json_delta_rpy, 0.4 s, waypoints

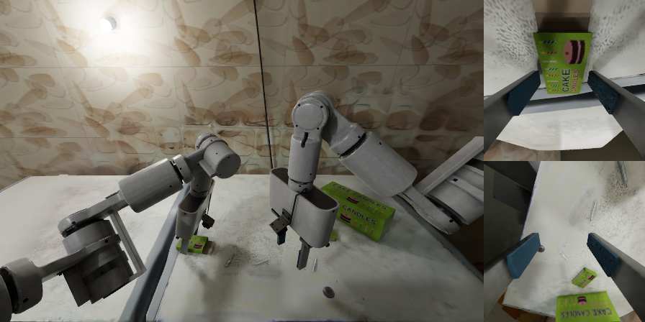R 392 -111 103, 0 0 -100, 89 46 0, 65. L 501 160 22, 3 25 -97, -98 18 2, 66. Base. Camera 50 1 504, 90 0 -44, 0 -100 -1

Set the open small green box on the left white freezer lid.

{"right": {"rotation": {"roll": 0.0, "pitch": 0.0, "yaw": 0.1}, "grip": 0.68}, "left": {"position": {"x": 1.2, "y": 0.0, "z": 1.4}, "rotation": {"roll": -9.8, "pitch": 1.3, "yaw": 0.2}}}
